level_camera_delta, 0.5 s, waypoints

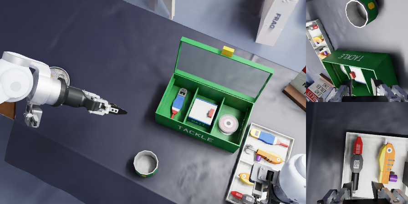R 308 954 107, 2 100 1, 29 -1 96, 31. L -88 833 320, 77 64 0, -53 64 56, 32. Camera 1026, 0 92 38, 100 0 0

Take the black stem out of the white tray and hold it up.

R506510486499509502501 L500500500501500501499
